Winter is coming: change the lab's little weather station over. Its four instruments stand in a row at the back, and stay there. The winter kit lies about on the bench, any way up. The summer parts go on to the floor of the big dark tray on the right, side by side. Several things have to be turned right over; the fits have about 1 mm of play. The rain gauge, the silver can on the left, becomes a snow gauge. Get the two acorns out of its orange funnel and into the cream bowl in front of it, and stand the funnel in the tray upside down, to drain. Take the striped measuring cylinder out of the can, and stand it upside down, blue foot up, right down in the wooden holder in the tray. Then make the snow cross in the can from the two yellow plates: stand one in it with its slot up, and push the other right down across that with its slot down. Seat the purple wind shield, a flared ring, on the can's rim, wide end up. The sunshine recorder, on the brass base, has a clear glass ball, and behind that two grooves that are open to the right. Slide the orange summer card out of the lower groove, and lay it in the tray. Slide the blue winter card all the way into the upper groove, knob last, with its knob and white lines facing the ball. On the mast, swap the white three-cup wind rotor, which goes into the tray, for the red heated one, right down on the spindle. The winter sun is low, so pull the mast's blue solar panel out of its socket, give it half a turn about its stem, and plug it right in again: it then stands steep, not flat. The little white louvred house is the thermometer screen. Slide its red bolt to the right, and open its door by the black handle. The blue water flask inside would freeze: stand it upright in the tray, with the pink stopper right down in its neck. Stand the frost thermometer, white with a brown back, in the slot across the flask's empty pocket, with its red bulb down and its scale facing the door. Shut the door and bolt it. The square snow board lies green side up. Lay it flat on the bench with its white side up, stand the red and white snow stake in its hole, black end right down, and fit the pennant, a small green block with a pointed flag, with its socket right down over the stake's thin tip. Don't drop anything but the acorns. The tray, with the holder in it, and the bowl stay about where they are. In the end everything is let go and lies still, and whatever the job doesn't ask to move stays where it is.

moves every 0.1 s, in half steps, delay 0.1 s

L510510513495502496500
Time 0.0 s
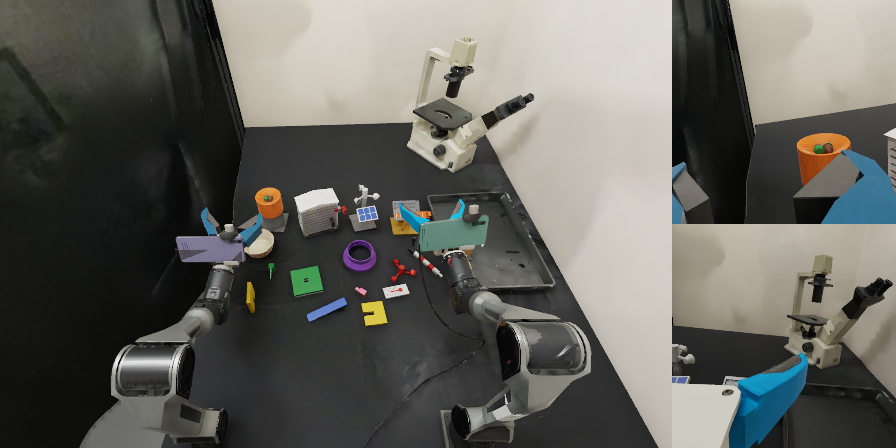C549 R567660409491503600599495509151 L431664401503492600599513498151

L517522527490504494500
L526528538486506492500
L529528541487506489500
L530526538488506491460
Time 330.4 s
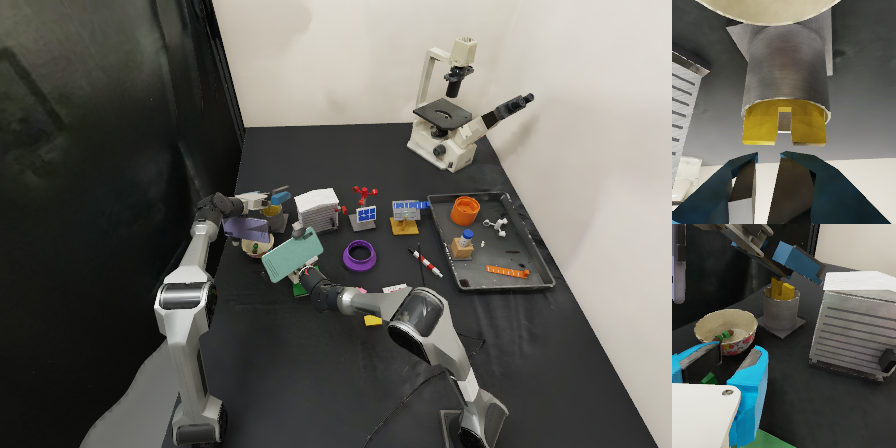C549 R453700394446540574581500559041 L445690433526568569405503532063

L500504500
L499504498
L499504498
L499504498
L502504499
L502504499
L499504498
L499504498
L499504498
L502504499
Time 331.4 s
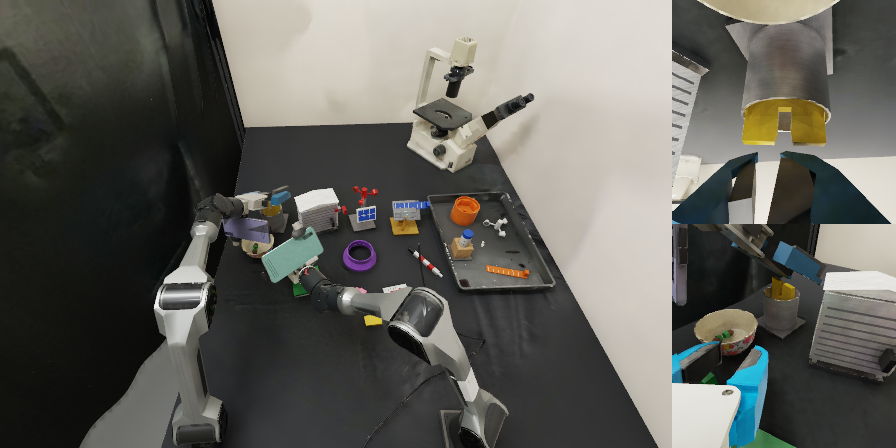C549 R453700394446540574581500559041 L445690433526567569405503532063

L500504500
L500504500
L499500498
L502496499
L502494499
L503490498501500497490
L504486500
L506484499
L508480498
L508480498503500498490
L508478498
L509476500
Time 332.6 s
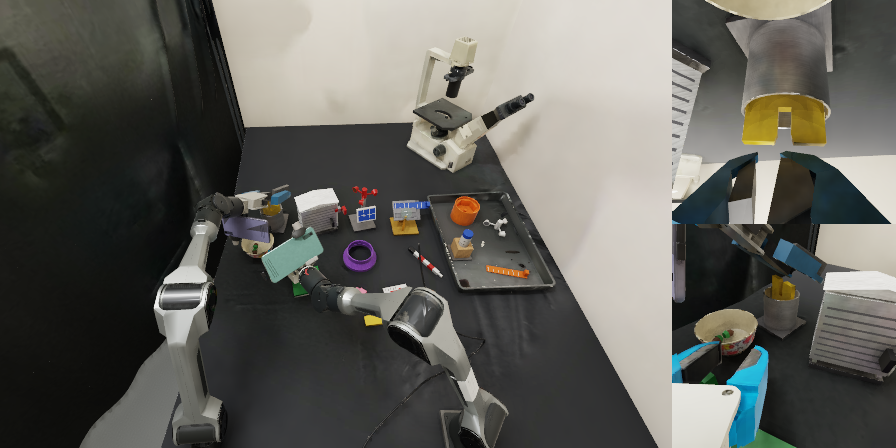C549 R453700394446540574581500559041 L445689433526567569405503532063

L509476500
L509476500
L509480500
L508484498
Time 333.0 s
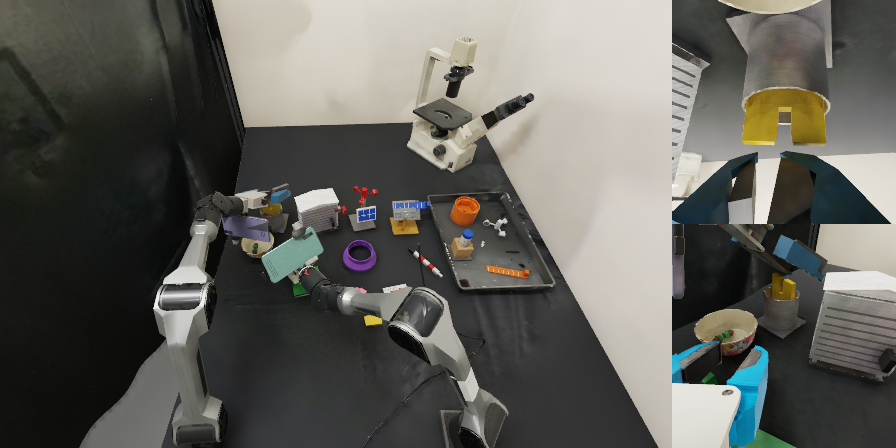C549 R453700394446540574581500559041 L445687433526567570405503532063

L506488499
L506490499
L505492497499500498490
L503494498
L503496498
L503498498
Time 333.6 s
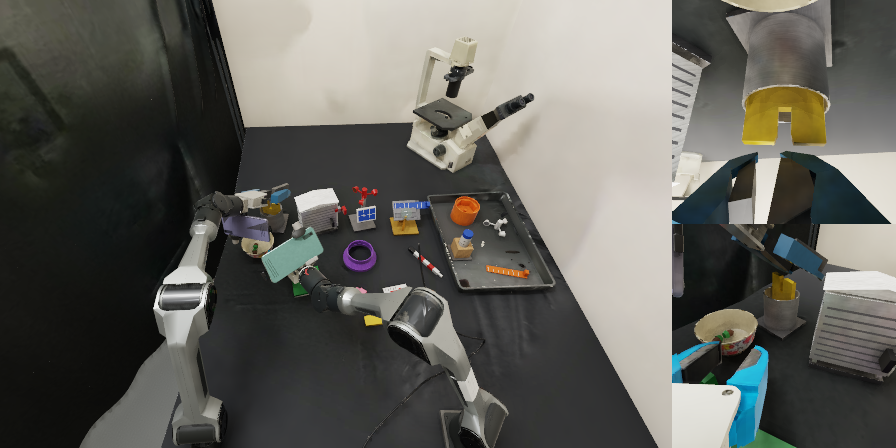C549 R453700394446540574581500559041 L445687433526567570405502532063

L503500498
L501502497497500499490
hold
L501504497
L499506498
L499508498496500500490
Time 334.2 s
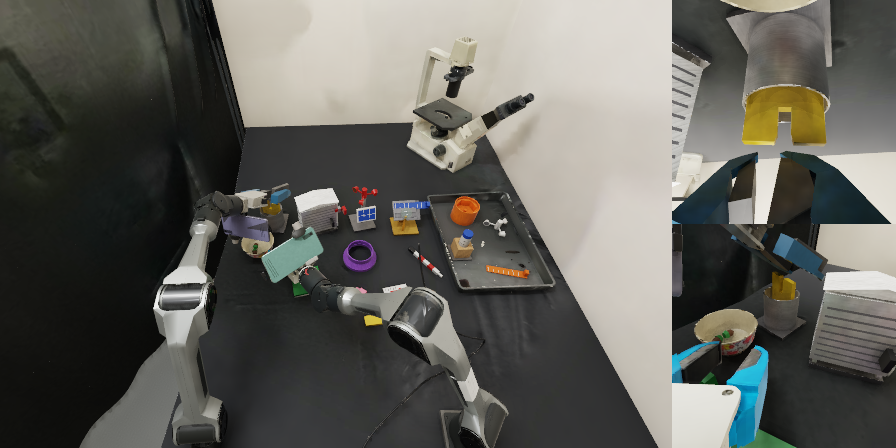C549 R453700394446540574581500559041 L445687433526567570405502533063

L501510497
L501512497
L499512498
L499512498
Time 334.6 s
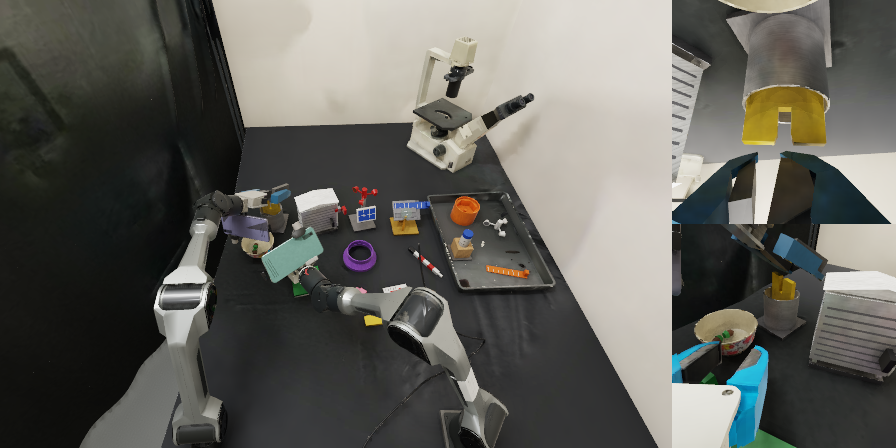C549 R453700394446540574581500559041 L445687433526568569406502533063

L499512498
L499510498
L499512498
L501512497
L502512499
L499510498
L499514498
L500516500
L502518499
L500520500
L500522500
L500524500
L498520501
L498516501
L498512501
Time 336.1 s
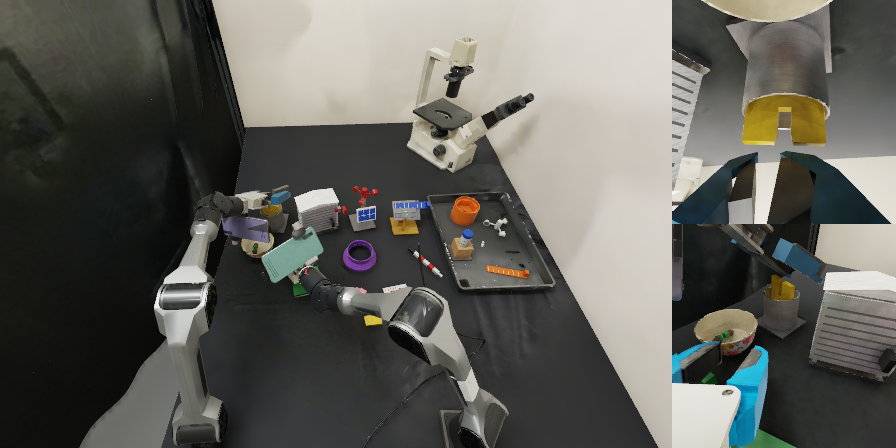C549 R453700394446540574581500559041 L445689432525568569406502533063

L501512502
L501512502
L501512502
L499510503
L499510503
L501508502
L500508500
L500506500
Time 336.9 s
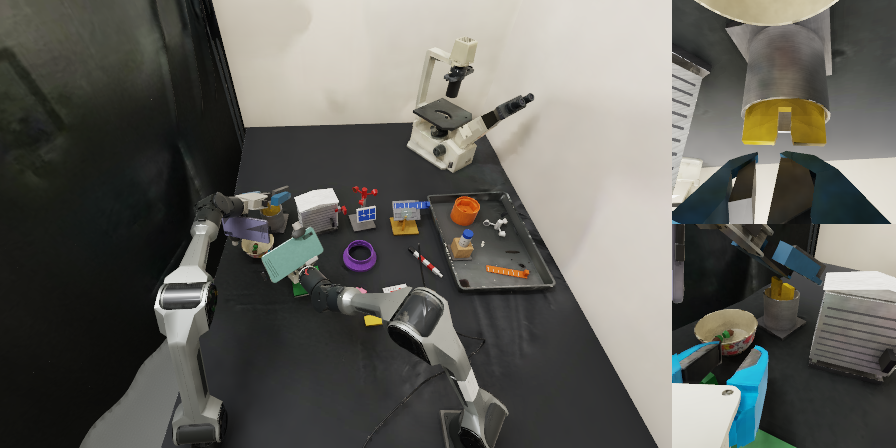C549 R453700394446540574581500559041 L445689432525568568406502533063

L500506500
L500506500
L500506500
L500506500
L500506500
L500506500
L500506500
L500506500
L500506500497500499522
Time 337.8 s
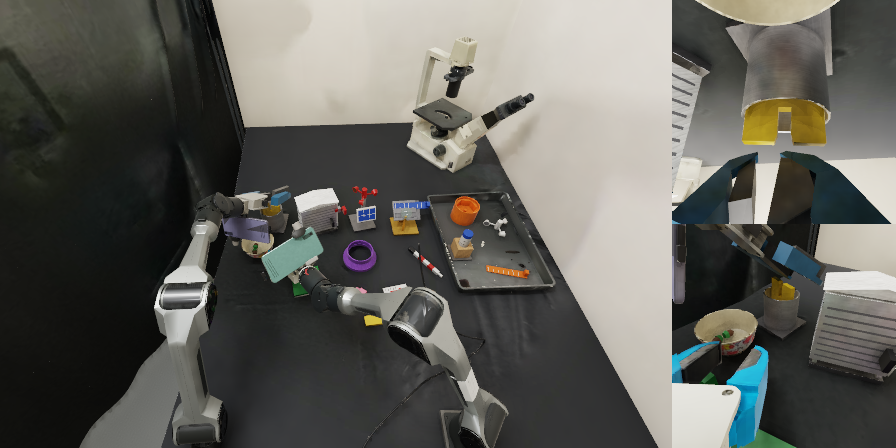C549 R453700394446540574581500559041 L445690433525568569405503533063

L497506499497500499522
L495498491499500498513
L491488484
L486480476
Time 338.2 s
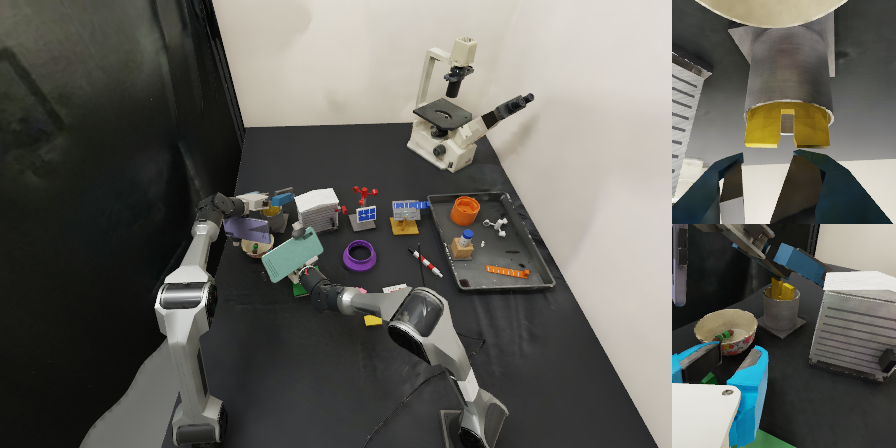C549 R453700394446540574581500559041 L446690432526569568406503533083

L482466471
L479460470
L481462469
L485476476
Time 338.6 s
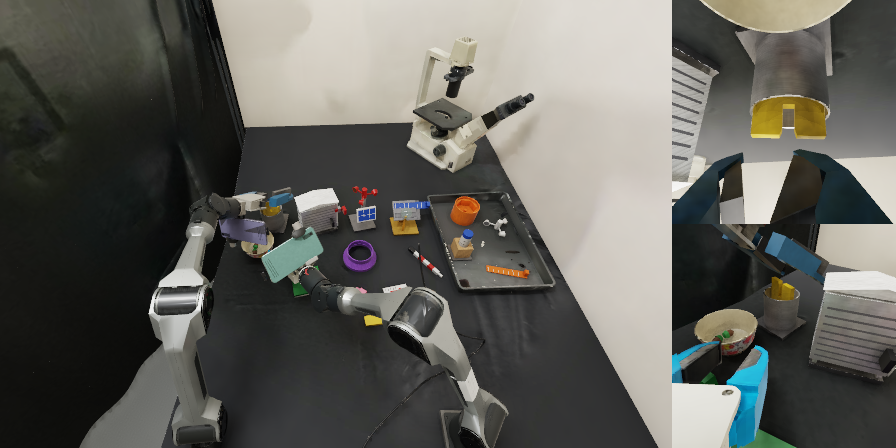C549 R453700394446540574581500559041 L445686429526568568406503533083

L490486485
L491494491
L492496493
L492496493
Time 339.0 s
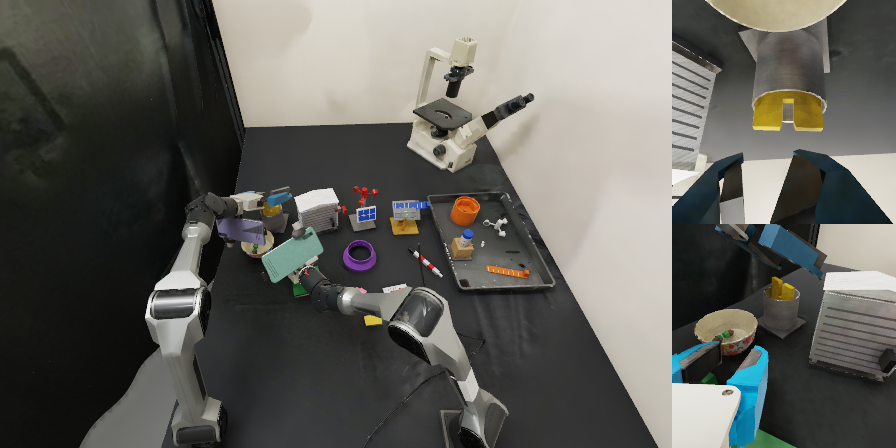C549 R453700394446540574581500559041 L444685427526568568406503533083

L492496493
L490494494
L492494493
L493492495
L493494495
L491492496
L491492496
L491492496
R515492485494498501500 L488476482
R529486470489498501500 L483460469
R540486453481494499500 L482440455502496499500
R549488448475492500500 L483430448503494498500
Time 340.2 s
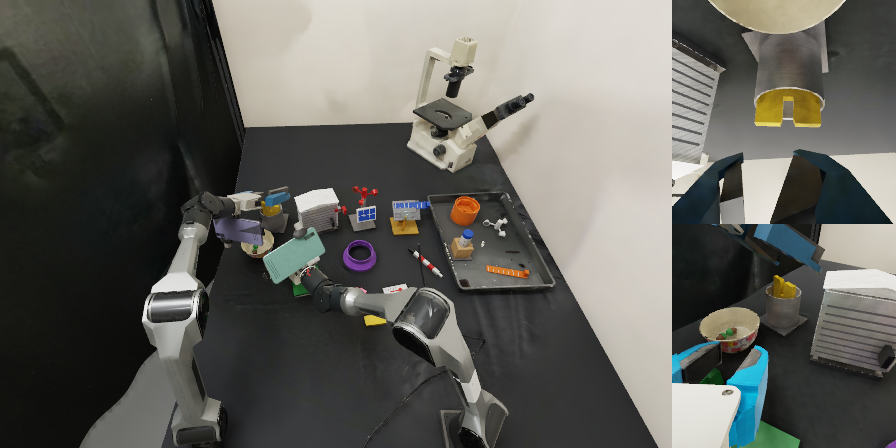C549 R455699391445542572580502560041 L443681424527568568406503533083

R550494450472490499500 L485434451503494498500
R556502448470492499540 L484438447503494498500
R559510442468492495540 L484440442503494498500
R565514439467494493530 L484440438505494497500
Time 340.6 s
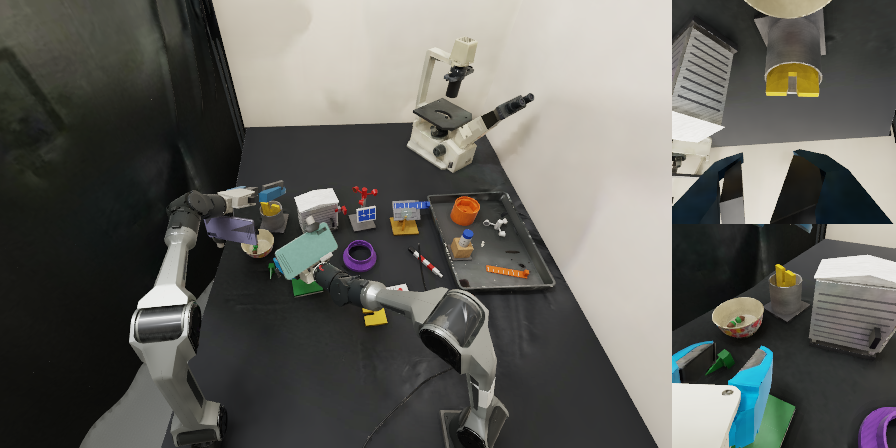C549 R462696383441551563577511563064 L442669417526565571405503532083

R549514452474496494512 L486456455
R553516452475498491500 L486460450503496498500
R561516445472498490500 L490460441505494497500
R574518436468500488500 L493456429505494497500
